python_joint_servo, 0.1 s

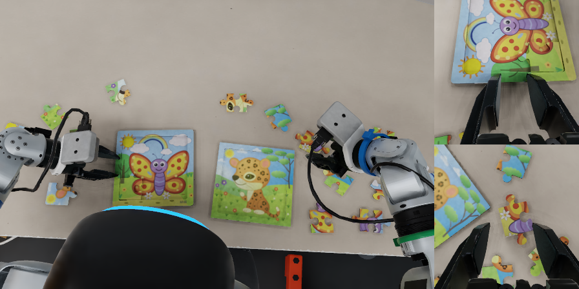R joints -36 -72 31 0 38 39 50, 296 -202 27, 32 48 -82, 81 -58 -2, 50. L joints -4 64 -10 -2 -23 1 -70, 210 171 16, 10 -74 -67, -99 -14 1, 29. Camera 64 -44 672, 31 4 -95, 14 -99 0
right.servo_j([-0.627, -1.262, 0.540, -0.001, 0.661, 0.673, 0.864])
right.gripper.move(0.050)
left.servo_j([-0.069, 1.123, -0.169, -0.034, -0.395, 0.023, -1.215])
left.gripper.move(0.029)

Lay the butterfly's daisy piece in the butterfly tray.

right.servo_j([-0.721, -1.230, 0.623, 0.214, 0.506, 0.407, 1.103])
right.gripper.move(0.049)
left.servo_j([-0.058, 1.124, -0.181, -0.031, -0.383, 0.036, -1.212])
left.gripper.move(0.030)
